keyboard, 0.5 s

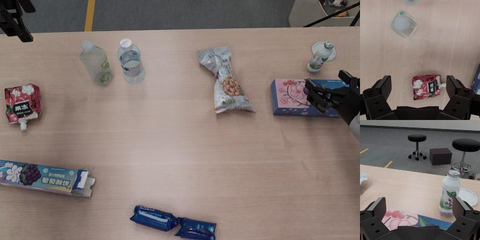R 361 643 399, -24 38 89, 96 -1 27, 85. L -315 474 430, 1 100 0, 13 0 -99, 70. Camera 772, 0 91 41, 100 1 0

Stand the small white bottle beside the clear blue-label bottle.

R> d21 f28 w46 k1 e3 L> x1
